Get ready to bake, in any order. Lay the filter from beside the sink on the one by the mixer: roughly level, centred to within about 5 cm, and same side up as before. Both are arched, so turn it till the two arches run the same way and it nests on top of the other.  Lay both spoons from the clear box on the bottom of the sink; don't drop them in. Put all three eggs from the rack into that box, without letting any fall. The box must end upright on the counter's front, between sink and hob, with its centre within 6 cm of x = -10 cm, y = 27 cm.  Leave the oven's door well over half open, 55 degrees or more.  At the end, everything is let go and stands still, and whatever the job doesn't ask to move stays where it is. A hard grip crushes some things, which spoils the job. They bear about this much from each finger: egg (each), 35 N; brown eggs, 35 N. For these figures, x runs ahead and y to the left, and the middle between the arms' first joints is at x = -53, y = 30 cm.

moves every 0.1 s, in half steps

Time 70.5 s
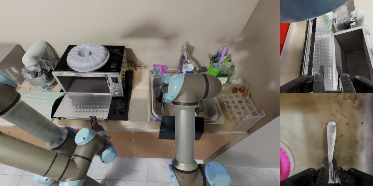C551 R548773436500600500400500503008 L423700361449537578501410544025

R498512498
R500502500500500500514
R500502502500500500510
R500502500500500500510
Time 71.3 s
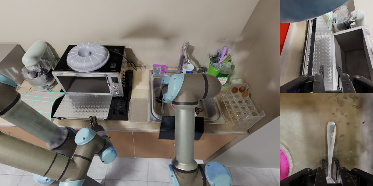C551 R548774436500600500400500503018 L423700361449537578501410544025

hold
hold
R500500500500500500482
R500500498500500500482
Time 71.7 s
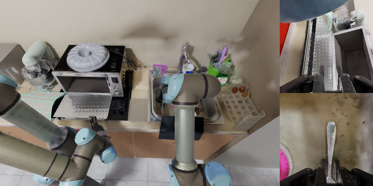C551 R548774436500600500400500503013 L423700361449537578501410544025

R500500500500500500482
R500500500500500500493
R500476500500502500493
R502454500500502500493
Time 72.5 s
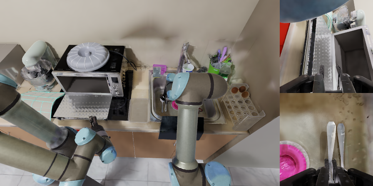C551 R557769438500600499401500514008 L423700361449537578501410544025

R522532507500508500493
R510536505
R500524500
R500510500
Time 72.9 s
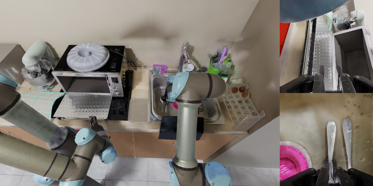C551 R559774438500600499401500517008 L423700361449537578501410544025

hold
hold
R500500500500500500515
R500500500500500500515
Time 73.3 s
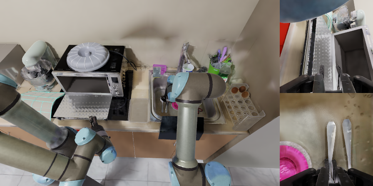C551 R559774438500600499401500517012 L423700361449537578501410544025

R500468500500500500515
R500438500500500500506
R502392500
R502372500
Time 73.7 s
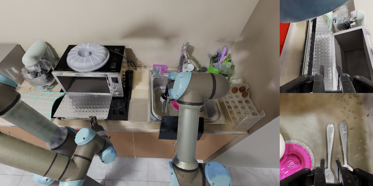C551 R559762438500600499401500517023 L423700361449537578501410544025

R504352500
R504350502
R510348501
R516348497
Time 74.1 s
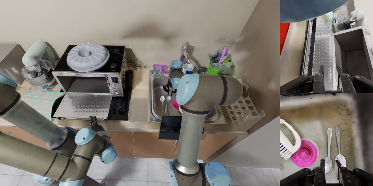C551 R560735438500600499401500517023 L423700361449537578501410544025

R553372477502500496509
R586394460502500492509
R615420444503500490509
R617426442503500490500
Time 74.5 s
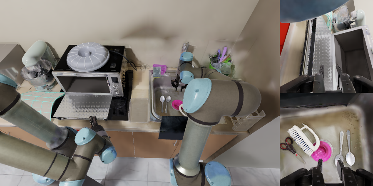C551 R575716431505600500402504517032 L423700361449537578501410544025

R621432438503500490509
R621430438503500490509
R621430438503500490508
R621432438503500490500
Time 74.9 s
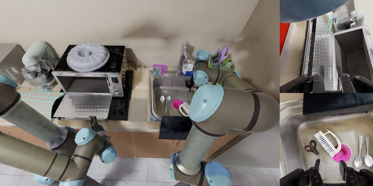C551 R597704419511599502402510517040 L423700361449537578501410544025

R621432438503500488509
R621432438503500488509
R621430440503500488509
R621432438503500490500
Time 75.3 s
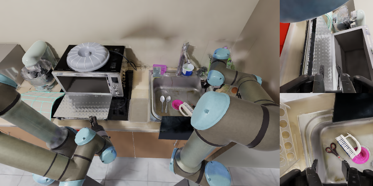C551 R619692408518598504403517517049 L423700361449537578501410544025

R621432438503498490508
R619432438503498490508
R629442451503500490508
R636452463502500492500
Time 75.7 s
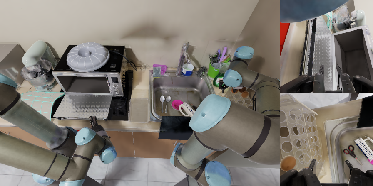C551 R642681398524597505404523517057 L423700361449537578501410544025

R639478491
R636496511
R609510524
R587508521
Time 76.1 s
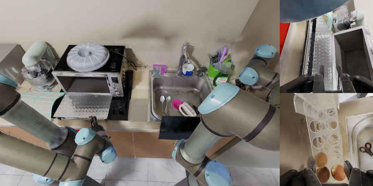C551 R665680400525597506404524517057 L423700361449537578501410544025

R543506512
R520502505
hold
hold
R510522503
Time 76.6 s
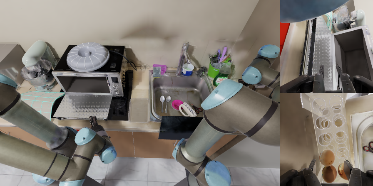C551 R669680401525597506404524517057 L423700361449537578501410544025

R522544505
R526562505
R520562505
R512548503
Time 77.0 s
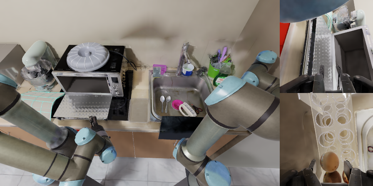C551 R672690402525597506404524517057 L423700361449537578501410544025

R510538501
R506518500500500500484
R502508500500500500484
R500500500500500500484
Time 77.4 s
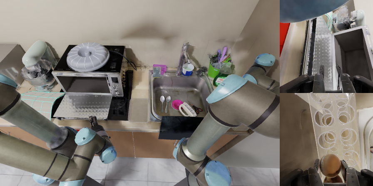C551 R673693402525597506404524517043 L423700361449537578501410544025

hold
hold
hold
R496484498
R492466496
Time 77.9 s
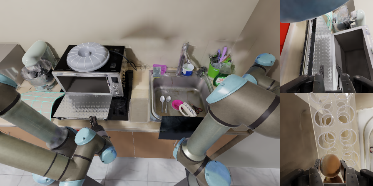C551 R673692401525597506404524517042 L423700361449537578501410544025

R486436495
R482420495
R446424489
R411438481
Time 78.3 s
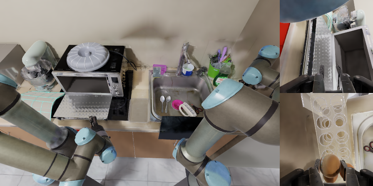C551 R667680400525597506404524517042 L423700361449537578501410544025

R371470477
R359492475
R349512480
R349514484
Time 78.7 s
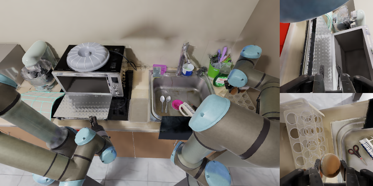C551 R641678396525597506404524517042 L423700361449537578501410544025

R348520494500498502500
R348526498502498504500
R349530508
R351534512502498504500
